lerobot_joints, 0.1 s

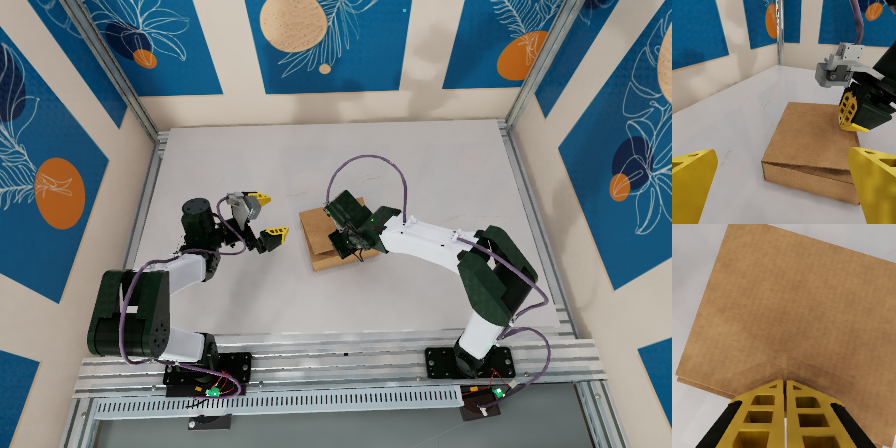R joints 48 97 66 -30 7 13, 291 -20 87, 40 26 -88, 53 -85 -1, 0. L joints -4 82 27 37 56 15, 323 147 159, 48 -86 -17, -87 -49 0, 92. Camera -170 -9 956, 50 1 -86, -2 -100 -2
{"right_j1.pos": 47.5, "right_j2.pos": 97.4, "right_j3.pos": 65.6, "right_j4.pos": -30.0, "right_j5.pos": 6.6, "right_j6.pos": 13.1, "right_grip.pos": 0, "left_j1.pos": -3.6, "left_j2.pos": 81.8, "left_j3.pos": 27.1, "left_j4.pos": 36.8, "left_j5.pos": 56.0, "left_j6.pos": 15.2, "left_grip.pos": 99}

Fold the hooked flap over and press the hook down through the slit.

{"right_j1.pos": 48.1, "right_j2.pos": 99.8, "right_j3.pos": 64.1, "right_j4.pos": -28.7, "right_j5.pos": 6.6, "right_j6.pos": 13.2, "right_grip.pos": 0, "left_j1.pos": -3.6, "left_j2.pos": 81.8, "left_j3.pos": 27.1, "left_j4.pos": 36.8, "left_j5.pos": 56.0, "left_j6.pos": 15.2, "left_grip.pos": 100}
